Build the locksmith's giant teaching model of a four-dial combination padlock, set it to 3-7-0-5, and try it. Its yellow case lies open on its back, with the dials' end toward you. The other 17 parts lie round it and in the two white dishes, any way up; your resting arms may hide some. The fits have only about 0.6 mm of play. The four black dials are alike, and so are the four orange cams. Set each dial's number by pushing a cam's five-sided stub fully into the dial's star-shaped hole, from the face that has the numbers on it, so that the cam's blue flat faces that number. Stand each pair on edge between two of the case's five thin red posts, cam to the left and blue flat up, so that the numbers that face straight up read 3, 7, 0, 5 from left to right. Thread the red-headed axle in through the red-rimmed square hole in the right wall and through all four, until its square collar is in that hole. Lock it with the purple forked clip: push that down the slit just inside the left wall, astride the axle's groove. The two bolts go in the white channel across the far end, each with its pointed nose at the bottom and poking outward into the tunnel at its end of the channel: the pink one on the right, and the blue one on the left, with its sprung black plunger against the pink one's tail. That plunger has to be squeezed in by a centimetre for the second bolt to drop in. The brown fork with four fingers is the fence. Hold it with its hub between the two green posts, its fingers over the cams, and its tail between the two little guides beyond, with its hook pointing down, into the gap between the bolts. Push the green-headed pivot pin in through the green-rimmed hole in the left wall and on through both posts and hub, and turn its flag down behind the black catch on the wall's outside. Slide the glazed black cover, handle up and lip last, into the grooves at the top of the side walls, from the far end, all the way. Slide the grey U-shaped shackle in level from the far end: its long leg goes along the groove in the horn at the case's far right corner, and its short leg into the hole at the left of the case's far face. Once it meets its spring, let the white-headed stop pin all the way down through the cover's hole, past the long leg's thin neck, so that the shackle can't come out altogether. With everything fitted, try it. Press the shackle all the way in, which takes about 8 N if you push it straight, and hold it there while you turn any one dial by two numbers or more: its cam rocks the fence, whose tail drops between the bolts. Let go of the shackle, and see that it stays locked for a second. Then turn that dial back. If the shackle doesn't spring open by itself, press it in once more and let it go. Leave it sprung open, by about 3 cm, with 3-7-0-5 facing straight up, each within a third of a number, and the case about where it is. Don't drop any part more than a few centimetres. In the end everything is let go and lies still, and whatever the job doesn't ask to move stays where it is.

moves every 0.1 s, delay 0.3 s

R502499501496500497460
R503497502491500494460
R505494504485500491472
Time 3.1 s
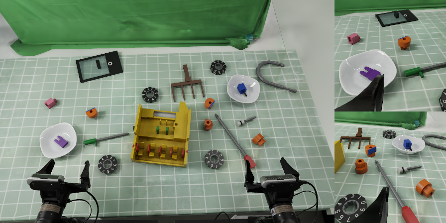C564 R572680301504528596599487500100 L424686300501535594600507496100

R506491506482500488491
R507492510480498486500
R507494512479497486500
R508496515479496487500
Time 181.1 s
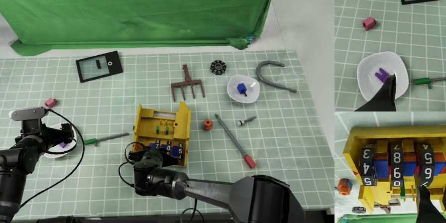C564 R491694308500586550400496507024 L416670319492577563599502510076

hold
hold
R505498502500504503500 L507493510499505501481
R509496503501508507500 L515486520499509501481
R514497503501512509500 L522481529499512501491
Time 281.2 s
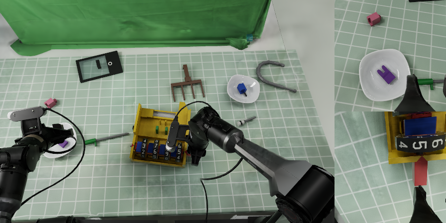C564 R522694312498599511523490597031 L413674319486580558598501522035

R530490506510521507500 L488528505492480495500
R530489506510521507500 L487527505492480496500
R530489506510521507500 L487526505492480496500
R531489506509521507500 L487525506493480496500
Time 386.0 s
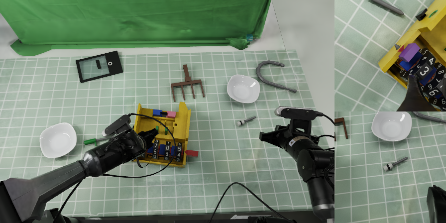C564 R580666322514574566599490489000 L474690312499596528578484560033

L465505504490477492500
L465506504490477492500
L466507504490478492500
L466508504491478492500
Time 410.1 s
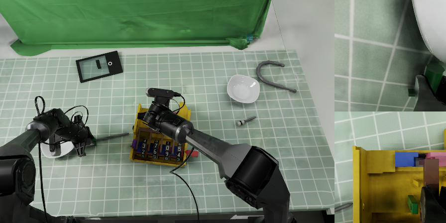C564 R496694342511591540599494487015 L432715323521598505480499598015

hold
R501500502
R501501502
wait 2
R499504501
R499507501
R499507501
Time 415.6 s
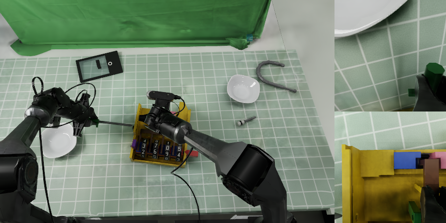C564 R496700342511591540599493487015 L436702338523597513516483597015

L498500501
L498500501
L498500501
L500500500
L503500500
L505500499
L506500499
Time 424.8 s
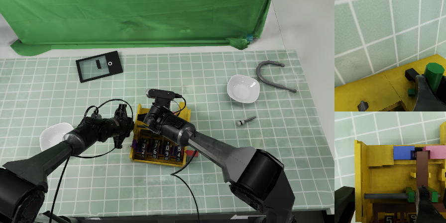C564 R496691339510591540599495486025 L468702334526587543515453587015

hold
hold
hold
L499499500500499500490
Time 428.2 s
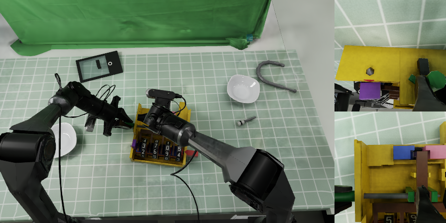C564 R496691339510591540599495486025 L468701333564576486517504598016

hold
hold
hold
hold
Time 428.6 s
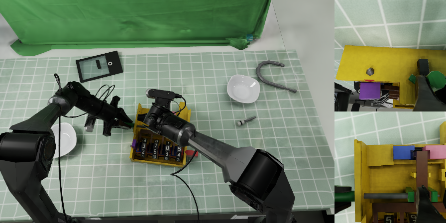C564 R496691339510591540599495486025 L468701333564576486517504598016

L501499500504500500490
L502500501507500499490
L502500501513500499490
L501500502518499498490
L501500502521499498490
L501500502522499498490
L501500502521500498490
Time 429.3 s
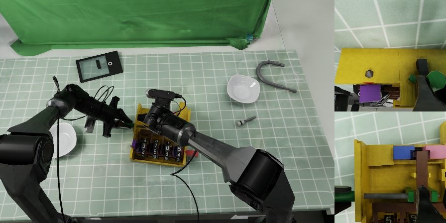C564 R496691339510591540599495486025 L468701333565575494517494598016

L501500502521500498490
L501500502521500498490
L501500502522499498490
L500500502522499498490
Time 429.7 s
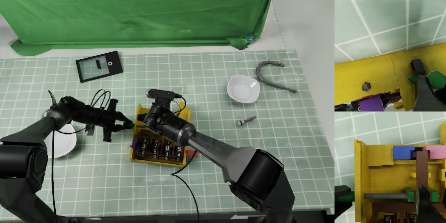C564 R496691339510591540599495486025 L468701334568573509516473595016

L500499502521499499490
L500499501518499499490
L501499501516500499490
L500499501511500500490
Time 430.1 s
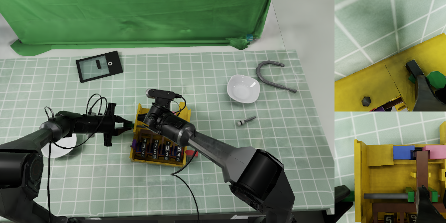C564 R496691339510591540599495486025 L468702334570565528514449585016

L500499500506500500490
hold
hold
hold
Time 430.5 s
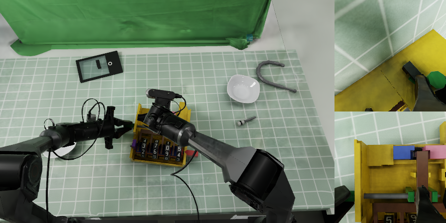C564 R496691339510591540599495486025 L468702334571560536513438577016

hold
hold
L500500499499500500490
L499500500499500500514
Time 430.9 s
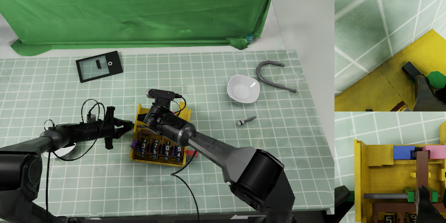C564 R496691339510591540599495486025 L468702334571560537513437577016

L499500500500500500511
L500500499500500500509
hold
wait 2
L500501499497503498500
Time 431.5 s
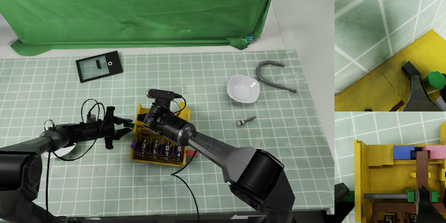C564 R496691339510591540599495486025 L468702334571560537512438577027

L500501499493504497500
L500500499488506494500
L501501498485507492500
L501502497485507492500
L501503497486507493500
L501503497490505495500
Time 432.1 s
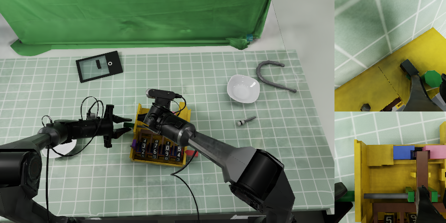C564 R496691339510591540599495486025 L468700335576559529513444582027

L501503498494503497500
L500502498497502499500
L500502499
L500502500498501500473
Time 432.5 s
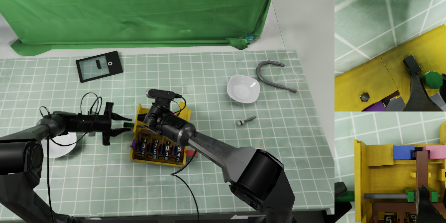C564 R496691339510591540599495486025 L468700334580557518514452587027

L500502500499500500473
L500502500499500500484
L500502500500500500485
L500501501500500500485
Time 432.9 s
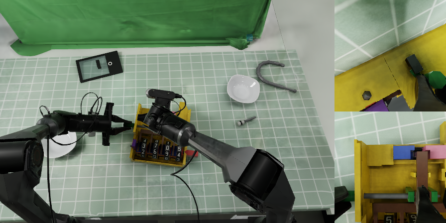C564 R496691339510591540599495486025 L468700334580557517514453587015

hold
hold
hold
hold
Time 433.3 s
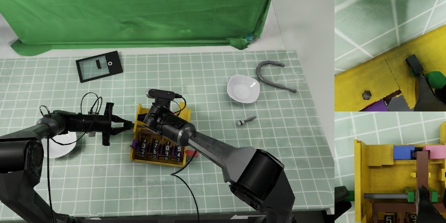C564 R496691339510591540599495486025 L468701333581557517514453587015

L500501500503500500490
L501500501505500500490
L501500500510500499490
L501500500515499498490
L500500501518499498490
L501499501519499498490
L501499501517499499490
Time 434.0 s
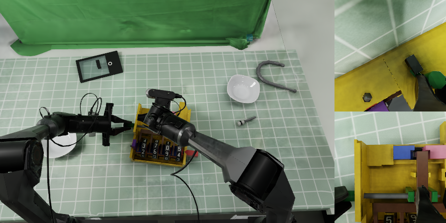C564 R496691339510591540599495486025 L468701333582554521514446583016

L500499500515499498490
L500500500509499499490
L501500500505499499490
hold
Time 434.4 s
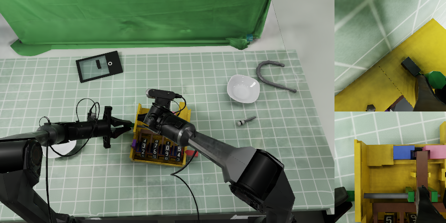C564 R496691339510591540599495486025 L468701334583548530513432573016

hold
hold
hold
L501500500500499500515
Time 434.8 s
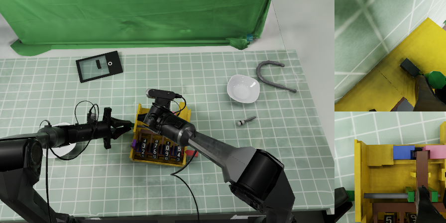C564 R496691339510591540599495486025 L468701334583545533512428568016

L500500500500499500515
L500500500499499500512
hold
L501500497
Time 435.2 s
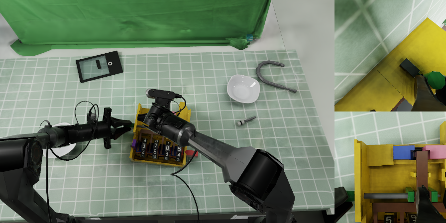C564 R496691339510591540599495486025 L468701334583545533512428568023

L501500497
L496498496
L492495495
L487492493
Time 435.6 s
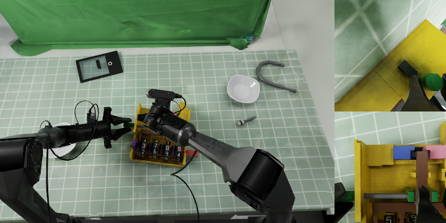C564 R496691339510591540599495486025 L468701334582545534511428568029

L485489493
L486488493
L490489494
L492490494
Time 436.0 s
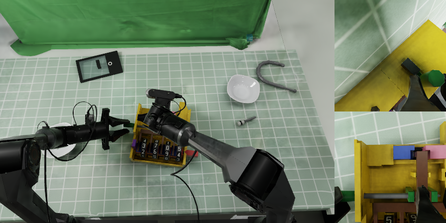C564 R496691339510591540599495486025 L465700333582547533512429570029

L493491495
L492491495
L492491495
L492491495
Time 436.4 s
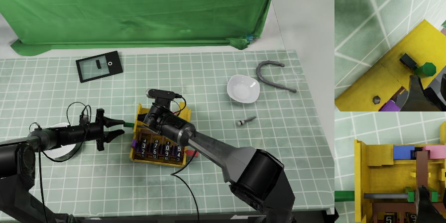C564 R496691339510591540599495486025 L462699331582546533512429569029

L494492496
L497493497
L499494498
L499495498
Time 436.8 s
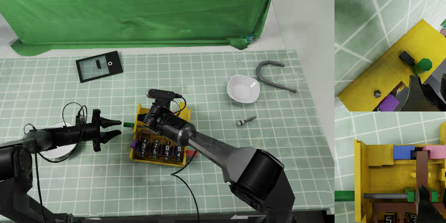C564 R496691339510591540599495486025 L460697330582546533512429569029

L499495498
L499495498
L500496499
L500497499
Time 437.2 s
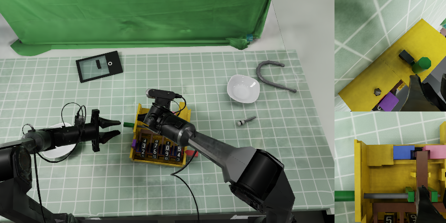C564 R496691339510591540599495486025 L460697330582546533512429569029

hold
hold
hold
hold
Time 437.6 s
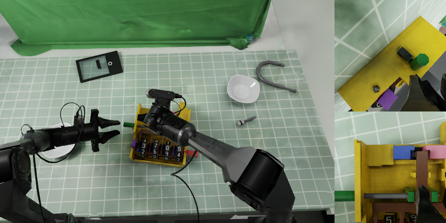C564 R496691339510591540599495486025 L460696330583545533512428569029

R512494505 L497501508502501505500
R525488510500500501500 L495502515503501509500
R535484513 L492502523505501513500
R541482514501499502500 L491502527506501516500
R540483513501498502500 L491502527506501517500
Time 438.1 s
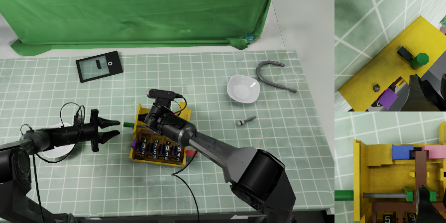C564 R497690339510591540599495487025 L459696330582546533513428568029

R526488509501498502500 L493501520505501512500
R525489507502498502500 L493501520505501512500
R530488506502498502500 L492501522505501513500
R537486507502498502500 L491502526506501515500
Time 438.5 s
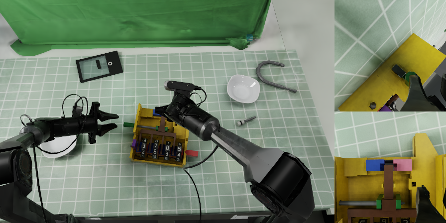C564 R512684342509591540599496487025 L456697338575557534526428564029

R527489507502498502500 L493502521505501512500
R528489505503498501500 L493502521505501512500
R531489503503498501500 L492503523505501513500
R538487502503498501500 L491503527506501515500
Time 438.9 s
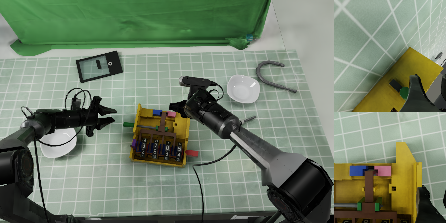C564 R521680343508591541599497488025 L454697342569564535535429561029

R528490502503499502500 L492504522504500512500
R528490500504498501500 L492504522504500512500
R532490498504498501500 L492504524505500513500
R538488497505498501500 L491503528506501515500
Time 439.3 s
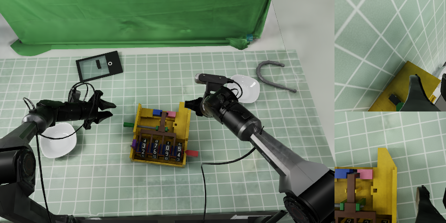C564 R533676343506590543599498489025 L451697349560571538546431556029

R528491499504499501500 L492503523505500512500
R527492497505499500500 L492503523505500512500
R531492494505499500500 L491503525505500513500
R538490491506499500500 L491502529506501515500
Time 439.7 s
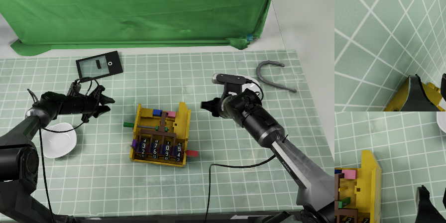C564 R544672341505588546599499490025 L449698355551576540556435552029

R527492495505499500500 L492501524506500512500
R526493493506499499500 L493501524506500512500
R530494489507499498500 L492501526506500513500
R537493486508499498500 L491500530507500515500
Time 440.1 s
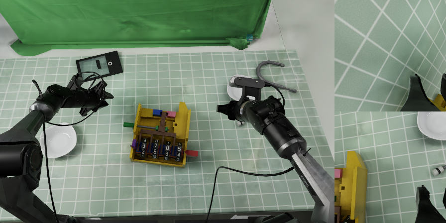C564 R554670338506586550600499490025 L446699360542581541565441548029

R526494491506499498500 L493500525506500511500
R525495489506499497500 L493500525507500511500
R528496485507500496500 L493499527507501512500
R534496481509500495500 L492498531508501515500
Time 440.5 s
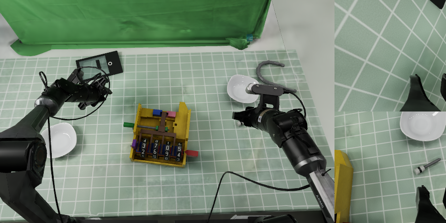C564 R564668333507583555600497491025 L443700366532584544573449545029

R524497488507500497500 L494498525507500511500
R523497487507500496500 L493498530509501514500
R525497483508501495500 L492497536510502517500
R520498488507501496500 L490496543512503521500
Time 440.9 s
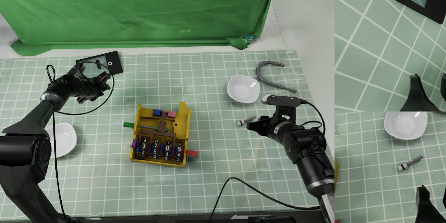C564 R574667326512579560599493490025 L440701371521586547580457542029

R510498496504500498500 L489496545512503522500
R503497502 L489496545512503522500
R501497504 L490496542511503521500
R501497504 L495495532509503515500
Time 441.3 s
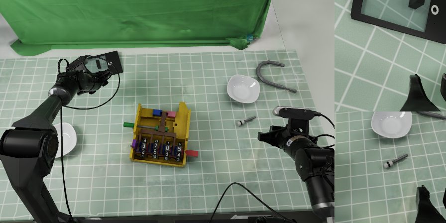C564 R580667322515576564599490489025 L436702380508585552588469537029

R501497504 L498495528509503512500
R501497503 L500495526508503510500
R501498502 L501496526508503510500
R500499502 L502496523507503509500
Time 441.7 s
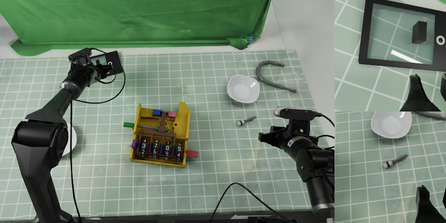C564 R580667322515575565599490489025 L430702390490581558594488533029

L504496518505502506500
L505496515505502504500
L505497514504502504500
L504497515504503505500
